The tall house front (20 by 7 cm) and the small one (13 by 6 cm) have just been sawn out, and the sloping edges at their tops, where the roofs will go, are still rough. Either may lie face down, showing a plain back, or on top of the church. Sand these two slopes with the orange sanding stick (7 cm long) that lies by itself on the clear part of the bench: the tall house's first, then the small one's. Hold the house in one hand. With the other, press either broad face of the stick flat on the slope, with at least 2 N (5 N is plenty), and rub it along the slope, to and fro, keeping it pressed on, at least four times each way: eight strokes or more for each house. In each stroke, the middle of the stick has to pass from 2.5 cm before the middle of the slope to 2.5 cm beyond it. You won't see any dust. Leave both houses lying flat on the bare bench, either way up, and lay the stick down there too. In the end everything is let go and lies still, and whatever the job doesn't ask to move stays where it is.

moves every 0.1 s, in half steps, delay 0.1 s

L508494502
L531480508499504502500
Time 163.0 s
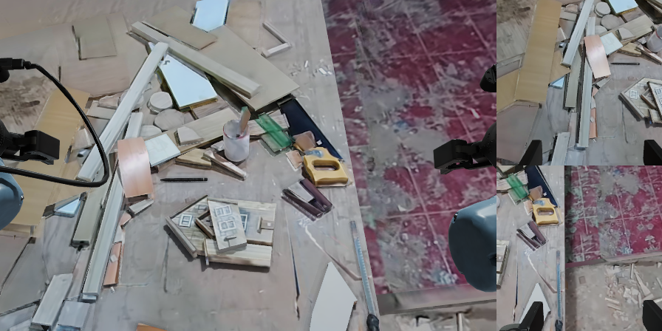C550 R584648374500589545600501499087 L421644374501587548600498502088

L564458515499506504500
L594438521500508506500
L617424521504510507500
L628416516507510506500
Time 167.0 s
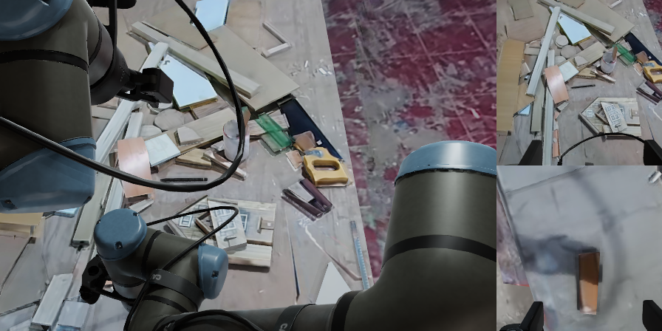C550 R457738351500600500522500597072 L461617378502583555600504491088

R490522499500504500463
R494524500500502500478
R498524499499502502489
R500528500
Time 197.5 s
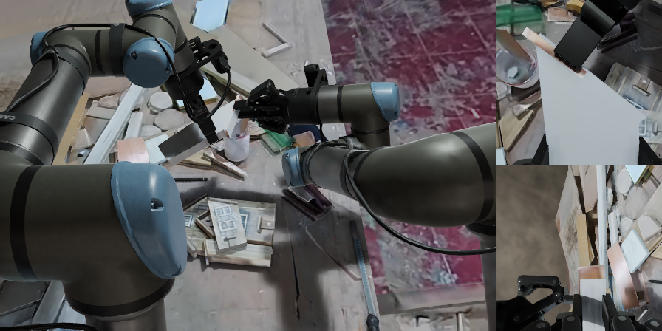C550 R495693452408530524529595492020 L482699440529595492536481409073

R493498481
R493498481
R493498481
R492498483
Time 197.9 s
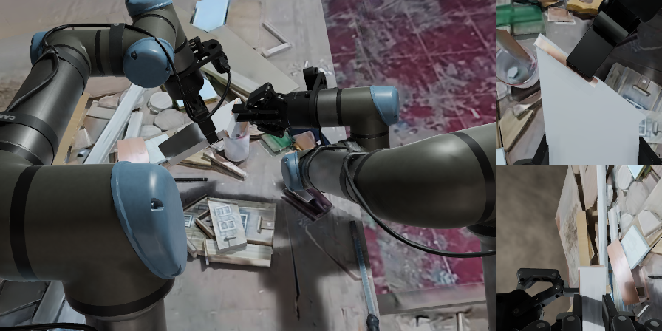C550 R495693449408530524529595492020 L482699440529595492536481409073

R492498483
R492498483
R493498481
R493498481
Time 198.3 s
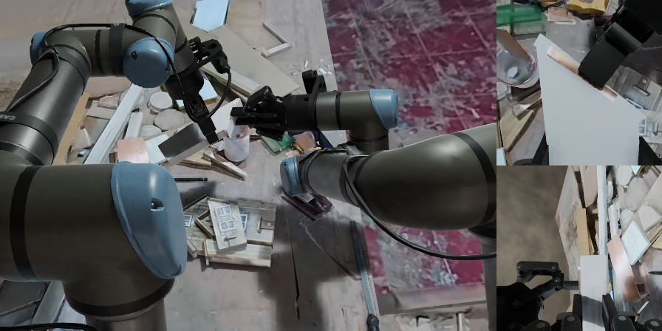C550 R494693447408530524529595492020 L482699440529595492536481409073

R493498486
R495498488
R495498488
R493498486
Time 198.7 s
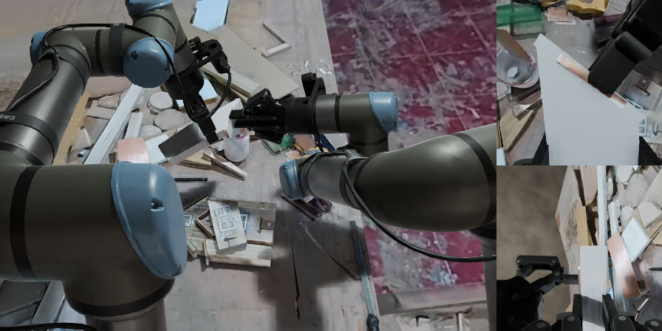C550 R493693445408530524529595492020 L482699440529595492536481408073

R493498486
R493498488
R495498488
R494498490
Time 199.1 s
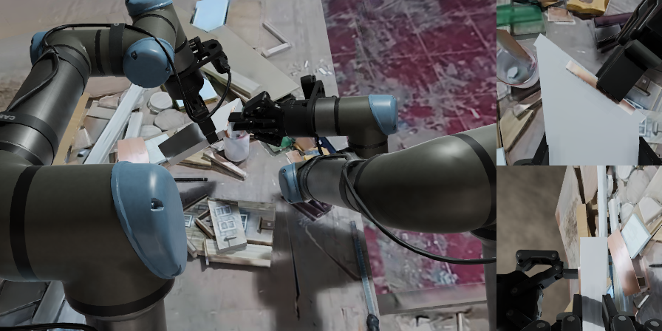C550 R493693443408530524529595492020 L482699440529595492536481408073

R494498490
R494498490
R494498490
R494498490
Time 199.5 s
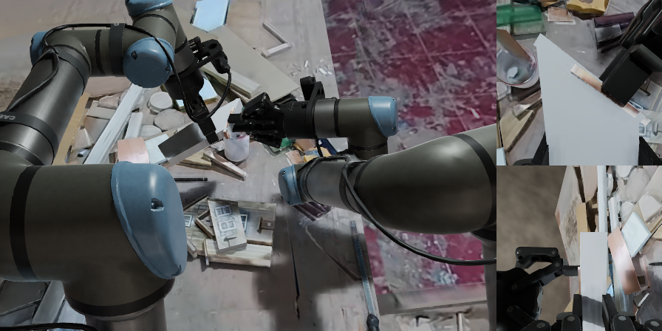C550 R493693442408530524529595492020 L482699440529595492536481408073

R494498490
R494498490
R494498490
R494498492
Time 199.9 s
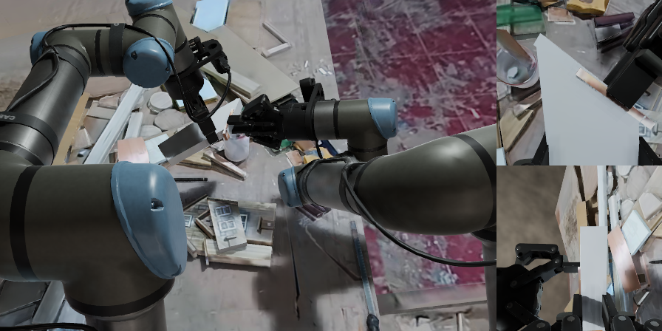C550 R492693441408530524529595492020 L482699440529595492536481408073

R494498490
R494498490
R494498490
R496498493
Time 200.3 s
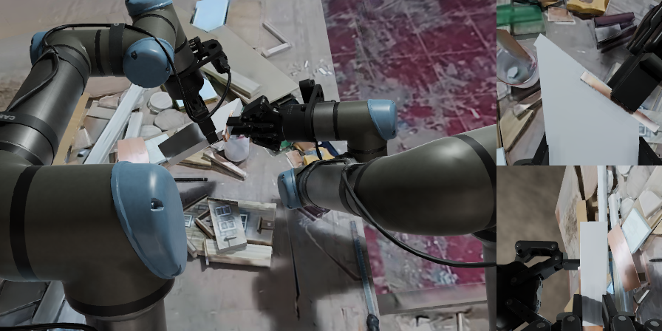C550 R492693440408530524529595492020 L482699440529595492536481408073

R495498495
R497498495
R497500497
R497500497
R497498497
R497498497
R497498497
R497498497
R497500497
R497500497
R497498497
R497498497
R497498497
R498500499
R501500504498500499490
R502500507
R503502511
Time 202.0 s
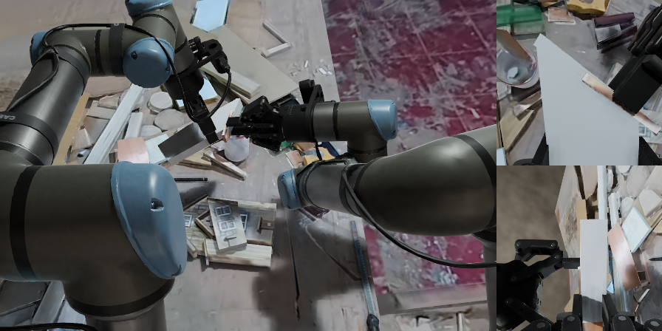C550 R492692440408530524529595491021 L482699440529595492536482408072

R503502511
R503502511
R501502511
R503502511
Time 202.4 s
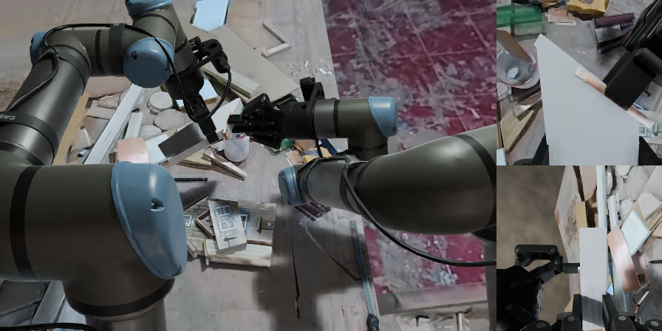C550 R493692442408530524529595492021 L482699440529595492536482408072

R503502511
R503502511
R501500511
R501500511
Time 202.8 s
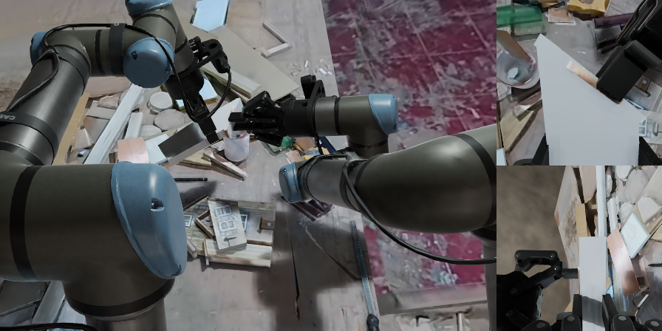C550 R493693444408530524529595491021 L482699440529595492536482408072

R503500511
R503502511
R503502511
R503502511
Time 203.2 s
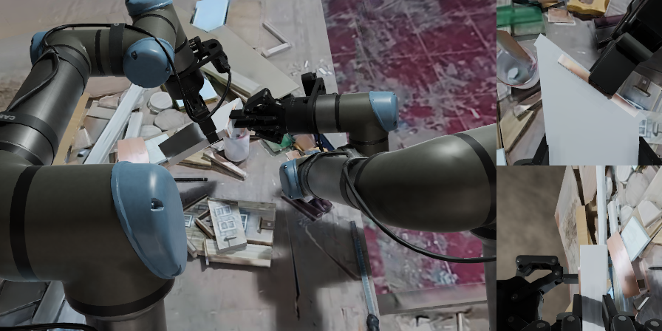C550 R494692445408530524529595492021 L482699440529595492536482408072

R503502513
R503502513
R503502511
R501502511
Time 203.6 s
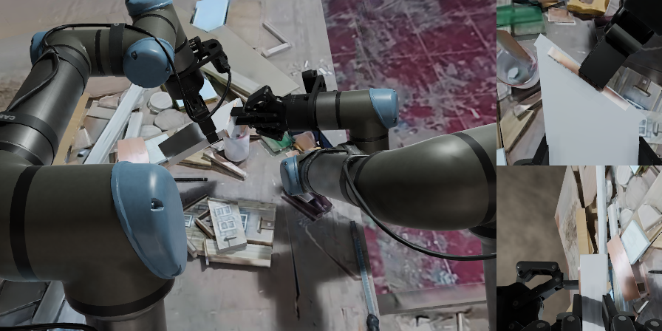C550 R494693448408530524529595492021 L482699440529595492536482408072

R501502511
R503502511
R503502511
R503502511
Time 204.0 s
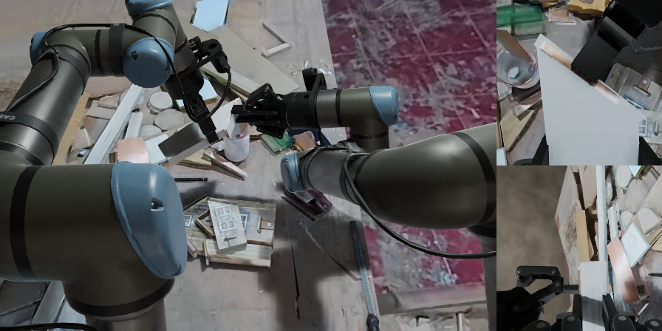C550 R495693449408530524529595491021 L482699440529595492536482408072

R503500511
R503502511
R503500511
R503502511
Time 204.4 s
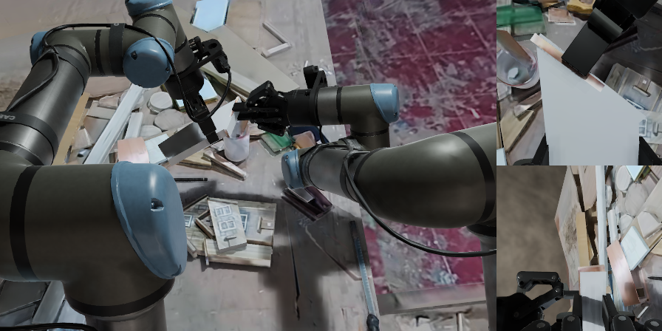C550 R495693451408530524529595491021 L482699440529595492536482408072

R503500511
R501502511
R501500511
R501502511
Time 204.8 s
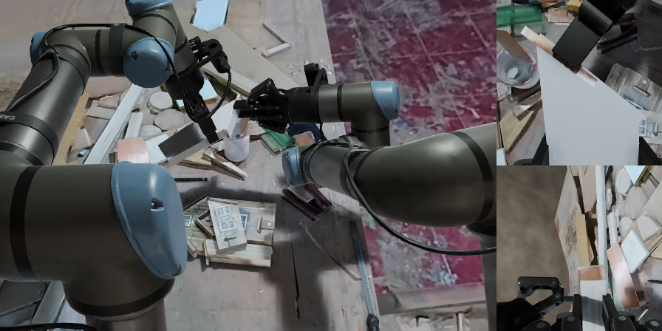C550 R495693453408530524529595491021 L482699440529595492536482408072

R499500502
R497500495
R495500486
R494498484
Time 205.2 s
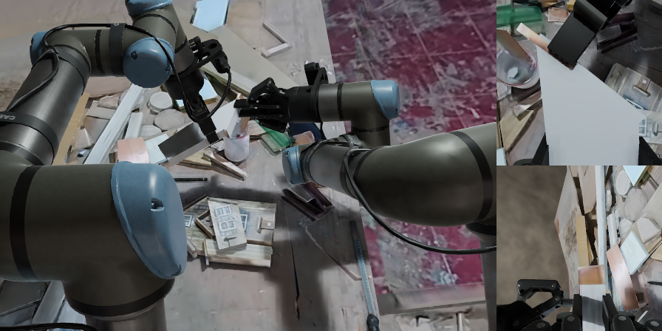C550 R496693453408530524529595491021 L482699440529595492536481408072

R492498483
R492498483
R492498483
R493498481
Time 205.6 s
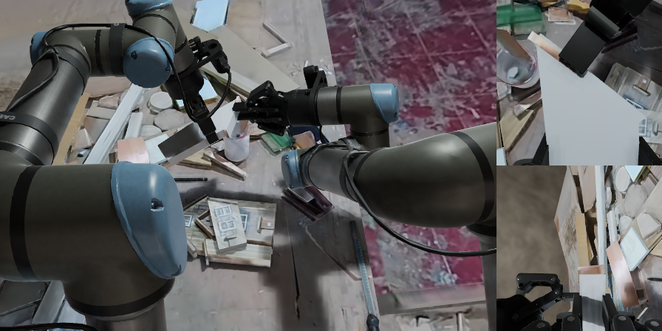C550 R495693450408530524529595491021 L482699440529595492536481408072

R492498483
R493498481
R493498481
R493498481
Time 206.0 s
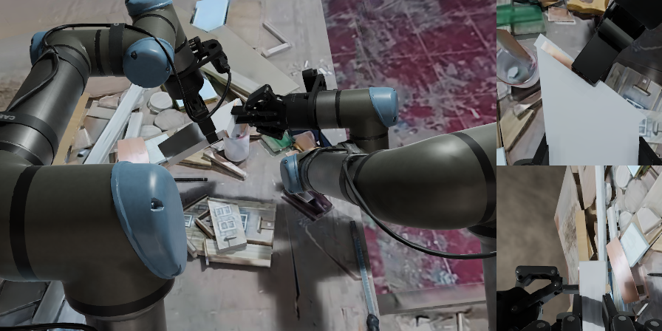C550 R494693448408530524529595491021 L482699440529595492536481408072

R494498484
R494498484
R495498488
R495498488
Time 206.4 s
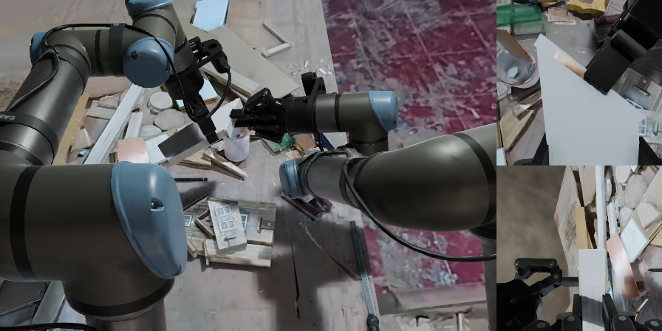C550 R493693445408530524529595491021 L482699440529595492536481408072

R495496488
R493496486
R493496486
R493498488
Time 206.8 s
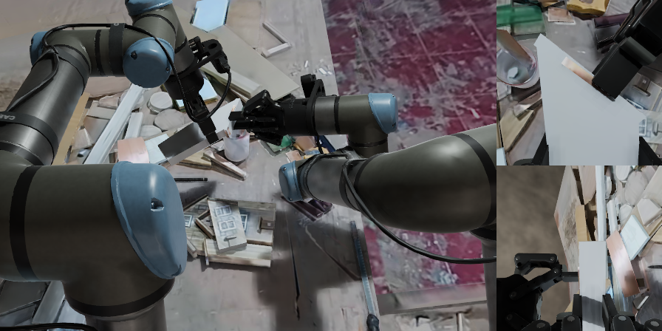C550 R493693444408530524529595491021 L482699440529595492536481408072

R495498488
R494498490
R494498490
R494498490
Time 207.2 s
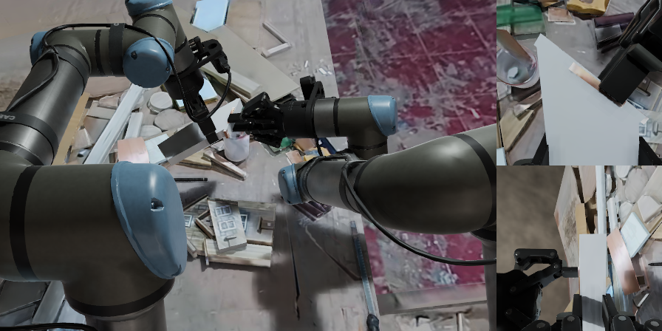C550 R493693442408530524529595491021 L482699440529595492536481408073

R494498490
R496498491
R496498493
R496498491
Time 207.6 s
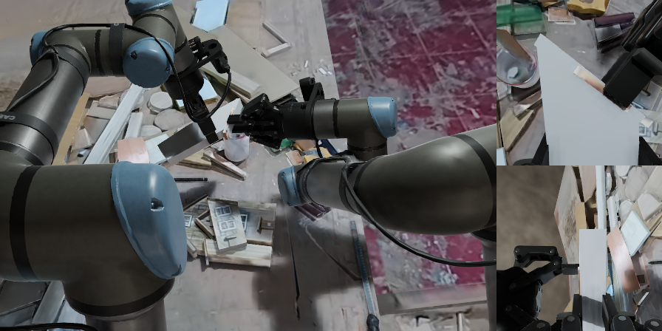C550 R492693441408530524529595491021 L482699440529595492536481408073

R494498490
R494498490
R496498493
R496498493
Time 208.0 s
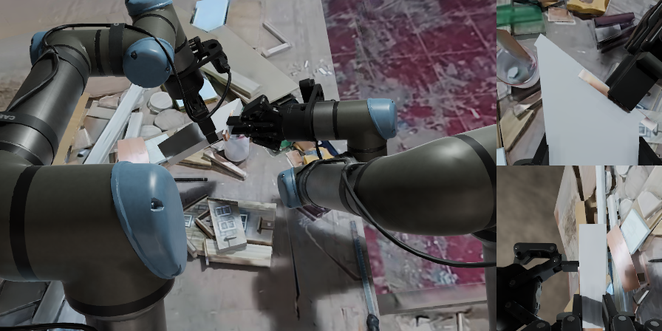C550 R492693440408530524529595491021 L482699440529595492536481408073

R494498490
R496498493
R495498495
R497498497
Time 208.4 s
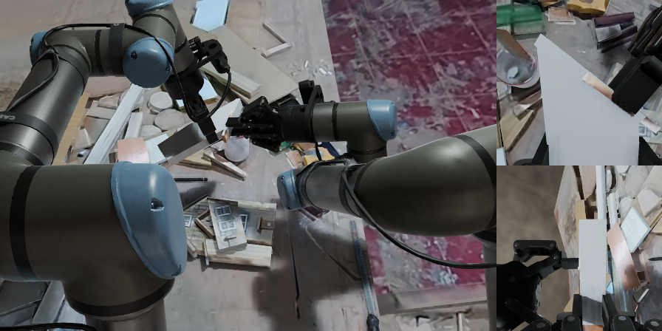C550 R492693440408530524529595491021 L482699440529595492536481408073

R497498497
R497498497
R497498497
R497498497
R497498497
R497498497
R497498497
R497498497
R497498497
R497498497
R497498497
R500498500
R501498504
R502500507
R504500509
R503502511
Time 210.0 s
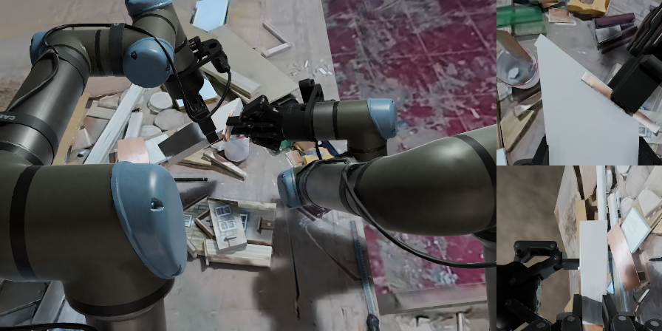C550 R492693440408530524529595491021 L482699440529595492536482408072

R503502511
R501502511
R503500511
R503500511
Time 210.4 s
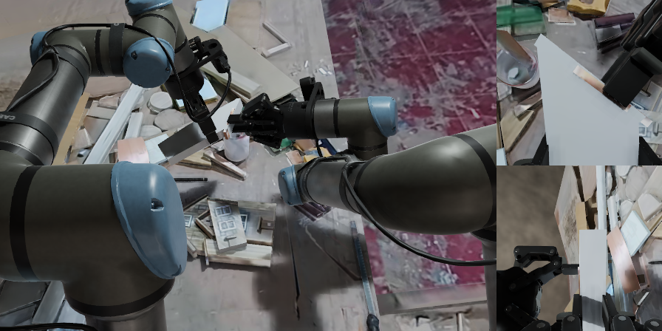C550 R493693442408530524529595491021 L482699440529595492536482408072

R503500511
R501502511
R503502511
R503502511
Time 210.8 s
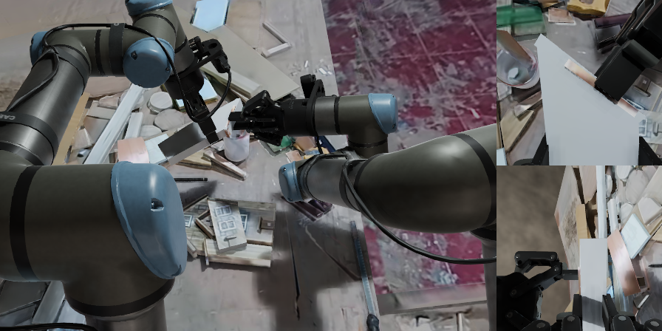C550 R493693444408530524529595491021 L482699440529595492536482408072

R503502511
R501500511
R503500511
R503500511
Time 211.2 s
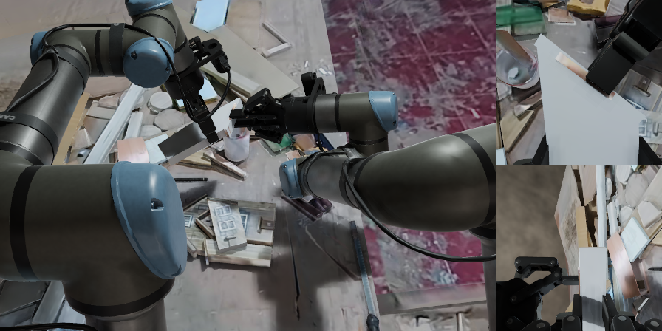C550 R494693446408530524529595491021 L482699440529595492536482408072

R503502511
R503502511
R503502511
R503500511
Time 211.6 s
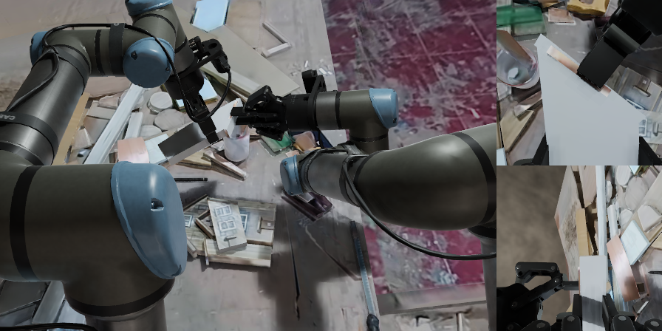C550 R494693448408530524529595491021 L482699440529595492536482408072

R501500511
R501500511
R503502511
R503502511
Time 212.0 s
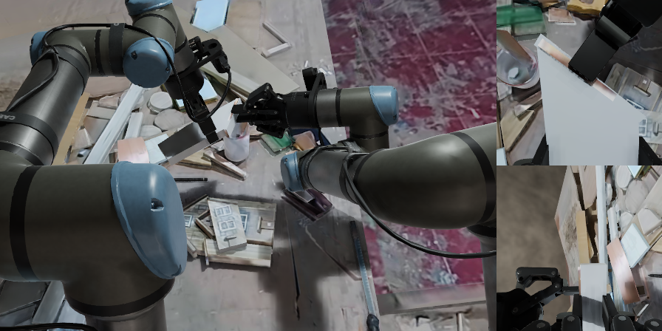C550 R494693450408530524529595491021 L482699440529595492536482408072

R503502511
R503500511
R503500511
R503500511
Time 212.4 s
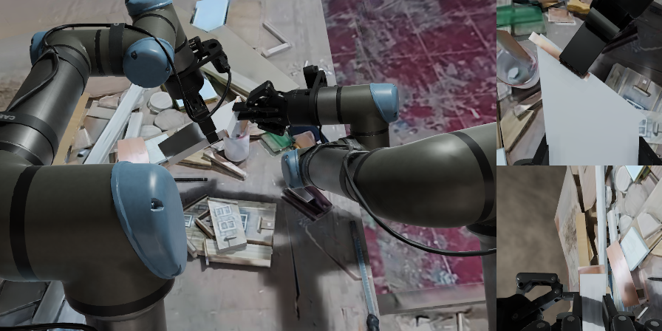C550 R495693452408530524529595491021 L482699440529595492536482408072

R503502511
R503502511
R503502511
R499500502
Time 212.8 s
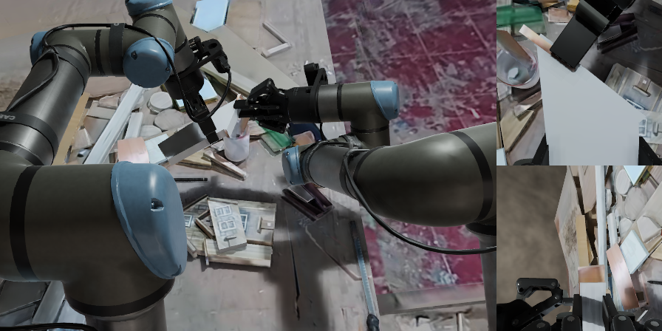C550 R496693453408530524529595491021 L482699440529595492536482408072

R496498493
R493498486
R492496483
R492496483
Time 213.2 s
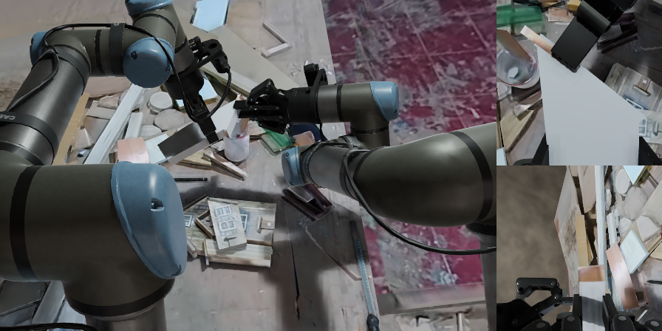C550 R495693452408530524529595491021 L482699440529595492536482408072

R494498484
R494498484
R494498484
R492498483
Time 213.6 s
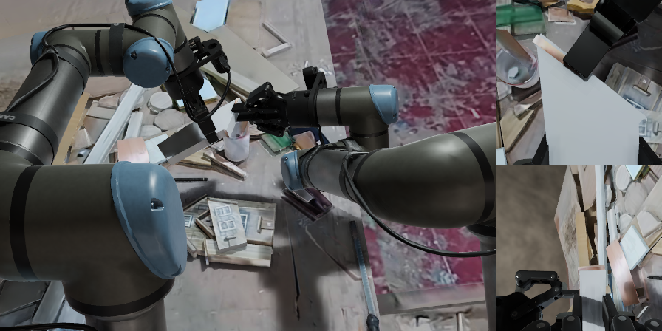C550 R494693450408530524529595491021 L482699440529595492536482408072

R494498484
R495498482
R495496482
R492496483
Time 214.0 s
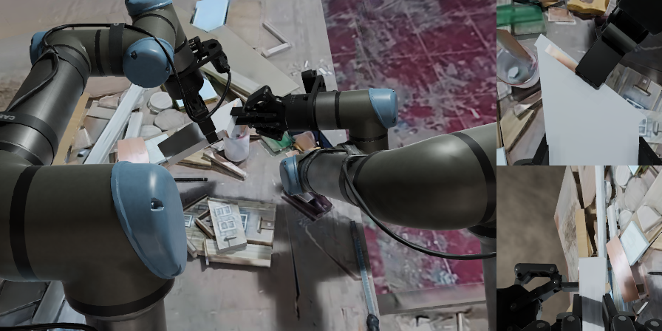C550 R494693447408530524529595491021 L482699440529595492536482408072

R494496484
R495498488
R495498488
R495498488
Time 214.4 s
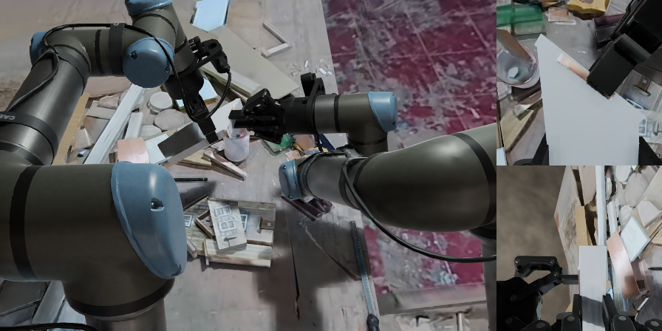C550 R493693445408530524529595491021 L482699440529595492536482408072

R493498486
R495498486
R495498488
R495498488
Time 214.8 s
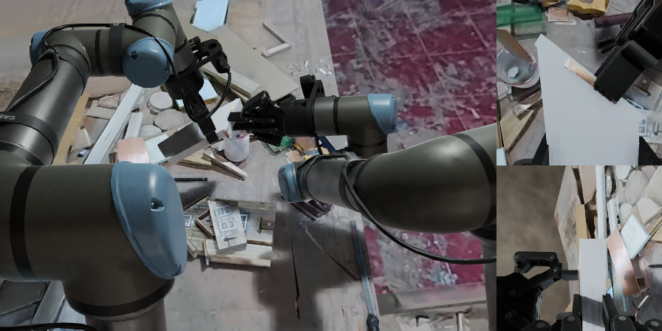C550 R493693443408530524529595491021 L482699440529595492536482408072

R494498490
R494498490
R496498491
R496498491
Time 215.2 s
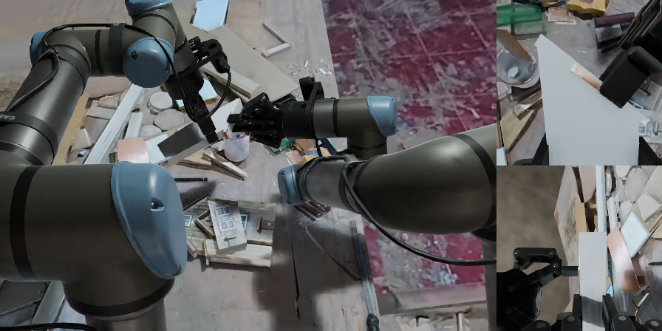C550 R492693442408530524529595491021 L482699440529595492536482408072

R496498493
R496496493
R494496492
R494498490
